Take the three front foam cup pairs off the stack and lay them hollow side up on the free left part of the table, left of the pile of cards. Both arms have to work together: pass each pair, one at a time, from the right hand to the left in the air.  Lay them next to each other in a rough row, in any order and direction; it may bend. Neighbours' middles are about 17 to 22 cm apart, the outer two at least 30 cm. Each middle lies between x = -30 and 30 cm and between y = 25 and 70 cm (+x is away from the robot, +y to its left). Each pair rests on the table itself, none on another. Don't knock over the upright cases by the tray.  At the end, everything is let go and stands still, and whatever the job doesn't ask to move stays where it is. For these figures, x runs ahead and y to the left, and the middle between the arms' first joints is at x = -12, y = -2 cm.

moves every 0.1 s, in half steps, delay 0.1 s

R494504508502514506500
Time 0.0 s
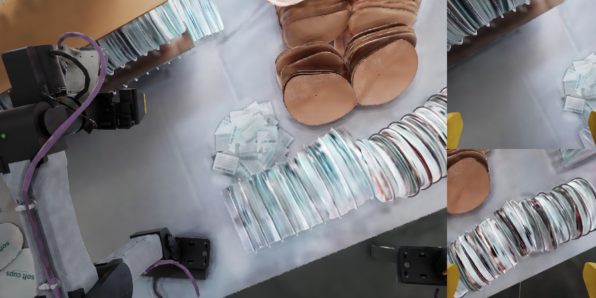C574 R595660301501589546600503492093 L422656310502587549600502494093

R487510517503526512500
R467522526505536520500
R452528533505544524500
R442532537504546528500
R440530539506550528500
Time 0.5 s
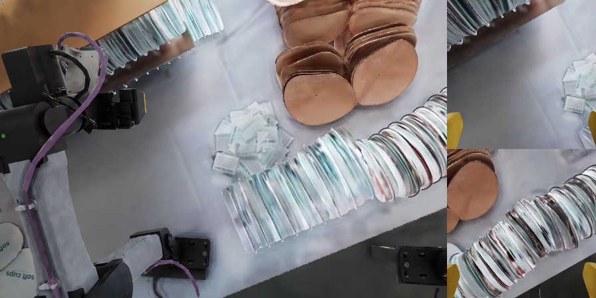C574 R585666305497590544595516475093 L422656310502587549600502494093

R460522532507542522500
R458524534505542522500
R454526536505542524500
R456526532503534520500
R454532534503536522500
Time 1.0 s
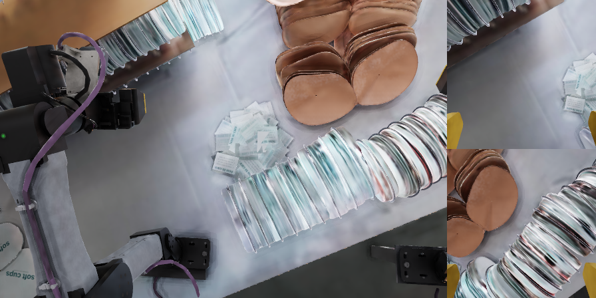C574 R575672309493590544586528458093 L422656310502587549600502494093

R450534537503540522500
R456528534503534518500
R452530537503538520500
R450532539503542524500
R458528532503534520500
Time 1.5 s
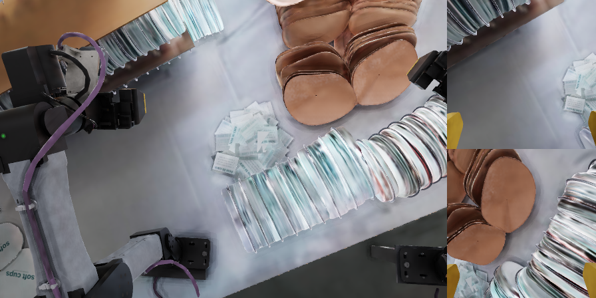C574 R564678314489589544573537443093 L422656310502587549600502494093

R454532534501536522500
R448534537503540524500
R454528534503534520500
R450534533501536522500
R448534537501540524500
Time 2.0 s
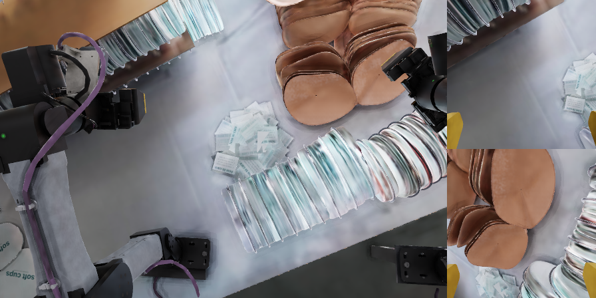C574 R553686319485588545554546429093 L422656310502587549600502494093

R456528534501532518500
R450534533501534520500
R446534537503538524500
R454530532503534520500
R454538536503526518500
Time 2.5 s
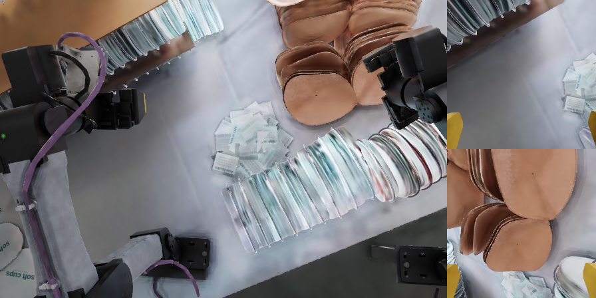C574 R543692324481587546536549421093 L422656310502587549600502494093

R454542544507522516500
R454542544509518515500
R468552534506512508500
R487548525504510502500
R501546520502508500500
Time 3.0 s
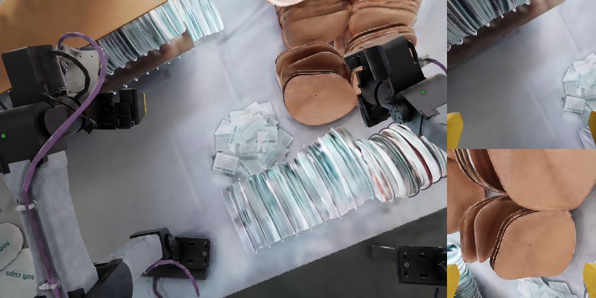C574 R536702329478585547526552418093 L422656310502587549600502494093

R503542514502506498500
R505536512500504496500
R503526510
R505522510
R508522506
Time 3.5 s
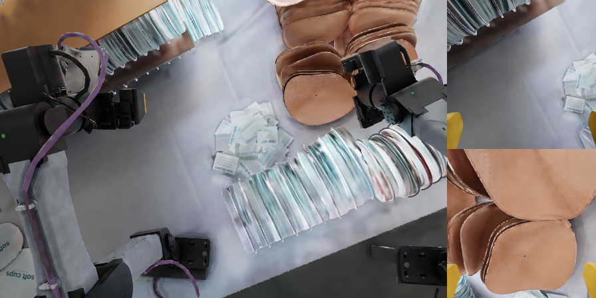C574 R536707329479586547525551418093 L422656310502587549600502494093

R510524503498504496500
R510528501496504496500
R510528503496504494500
R510526501496504496500
R510520503498504496500
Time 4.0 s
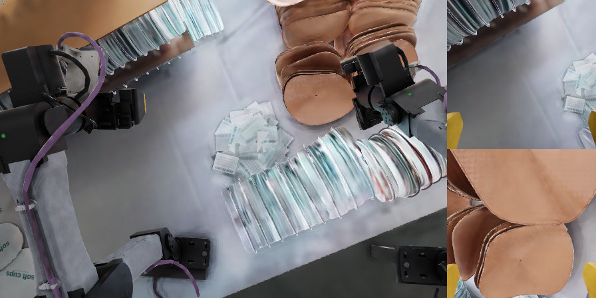C574 R536711329479587545526550417093 L422656310502587549600502494093

R510514503
R508510504
R508510504
R508510502
R508510502
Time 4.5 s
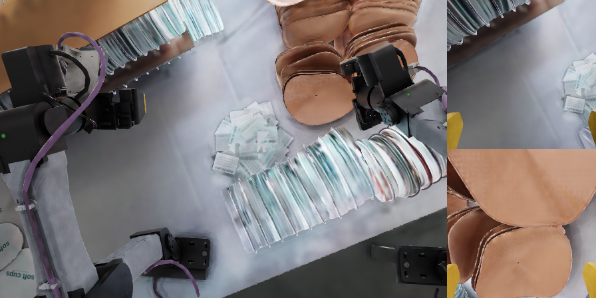C574 R536711329480587545526549417093 L422656310502587549600502494093

R508508502
R506504502
hold
hold
hold
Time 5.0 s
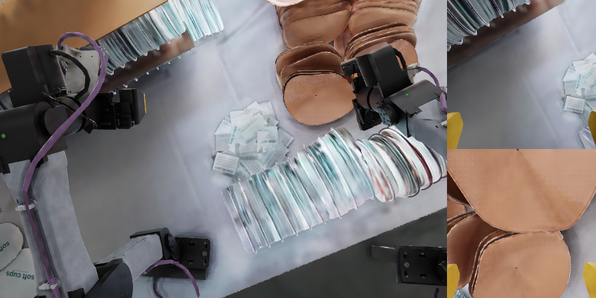C574 R537712329481587546525549417093 L422656310502587549600502494093

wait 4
R498512502
R498524506498502502500
R497536510
R497536512
R495526510
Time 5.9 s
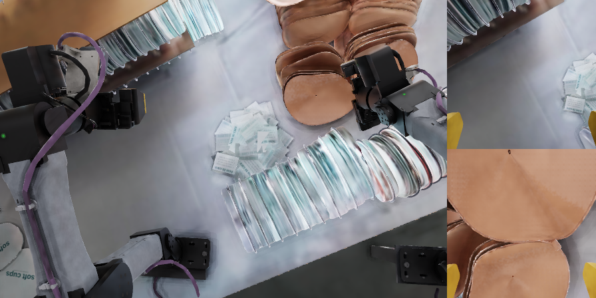C574 R537718330482588544524547415093 L422656310502587549600502494093

R493516512
R493512512
R495514510
R496516508
R496516506
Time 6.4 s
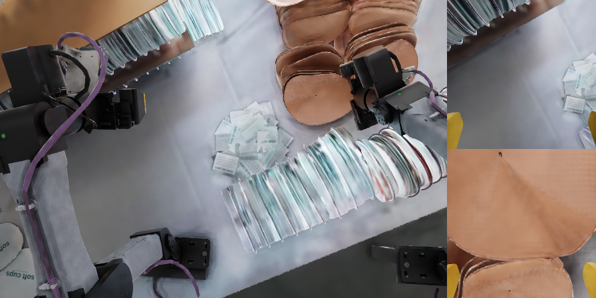C574 R537721332482588545524548416093 L422656310502587549600502494093

R494516508
R494514506
R494508504
R496504502
R496500502
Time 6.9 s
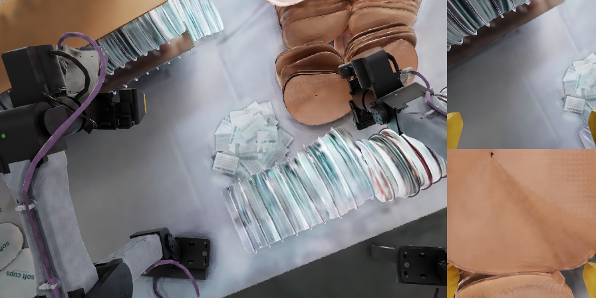C574 R537723333482587545524548416093 L422656310502587549600502494093

R496500502
R496502500
R496502500
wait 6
R498498500500498504465
R498498500500498502465
R498500500500498502482
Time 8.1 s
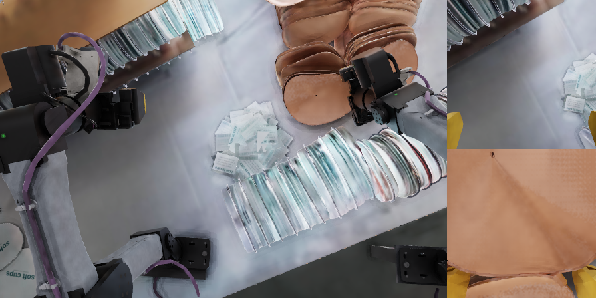C574 R537724333482587545523549416071 L422656310502587549600502494093

R498500498500498500488
R498500498500498500488
R498500498500498500488
R498496498 L510502503502500494460
R500494498 L520504503505502488460
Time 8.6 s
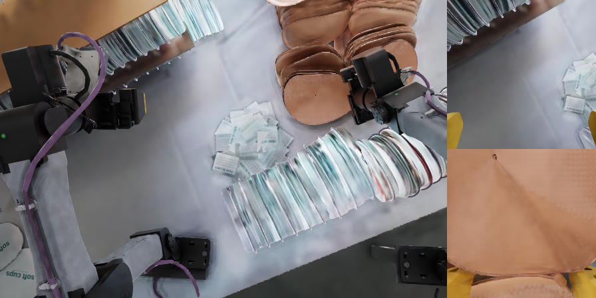C574 R537724333482587545523549416071 L422656310502588548600502494075

R500486496 L532508504505504482468
R500480494 L542506504509504474488
R507470484494498498490 L554504503514504469494
R511462473490498497490 L566506500516506465500
R514434465488498495490 L574508500516508461500
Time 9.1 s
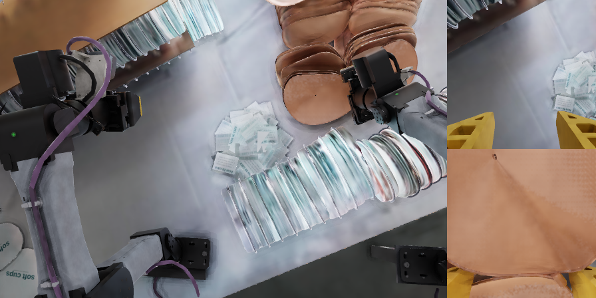C574 R537724332482588544524547415071 L427662309512587547599490493043

R516404463488498495490 L576508500514508459500
R501380478496494496490 L568504504514506463500
R484370491504486496490 L564500505514506465500
R474376495508482496490 L558498505514506467500
R481410487504484496490 L544490506513504475500
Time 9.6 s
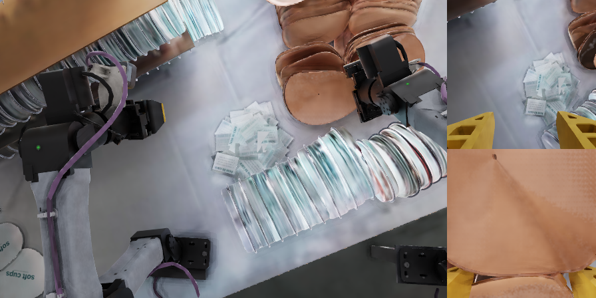C574 R537709331482589541527545415071 L437668307529582549596472490043

R459430476502474494490 L548492505513506473500
R437440471500464492490 L556498501514506469500
R437444477500466492490 L552498499512506471500
R427450480500462492490 L556498499512506469500
R427470476495460488490 L558494503516508467500
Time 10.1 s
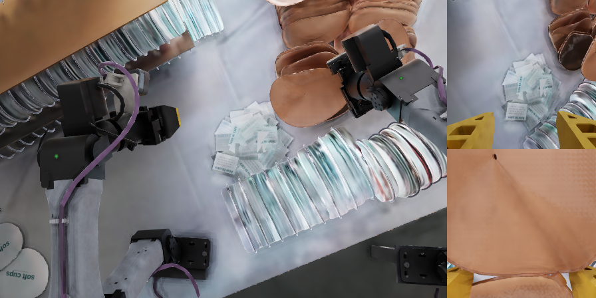C574 R527699329476588540542547422071 L444672307540577550591460488043

R441482475493466486490 L552494503514508471500
R433480470493464486490 L554494501514508469500
R432472470493460486490 L558494503514508467500
R443474475495466488490 L552494499512506471500
R437474471495464488490 L550492499512506471500
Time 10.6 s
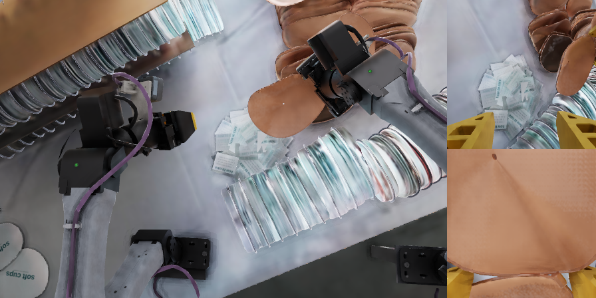C574 R512697328473590533561543433071 L452678305552570549584448485043

R442478469493464486490 L546490500513506473500
R445478473493466486490 L542492498511508475500
R451478475495470490490 L534488498509508478500
R463480474494478492490 L528484500509506482500
R469480478496482492490 L526484495509506486500
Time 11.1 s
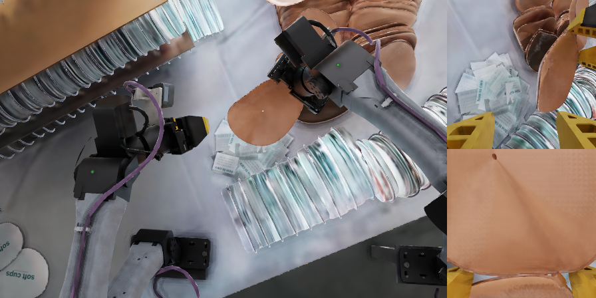C574 R501694326472592527574539445071 L457681304559563550578440484043

R471482480498484494490 L524486493509506488500
R475484481498486494490 L522486495509506488500
R485488481498490494490 L516484497509506490500
R485486485498490496490 L516486497507506490500
R485486485498492496490 L518486495507506490500
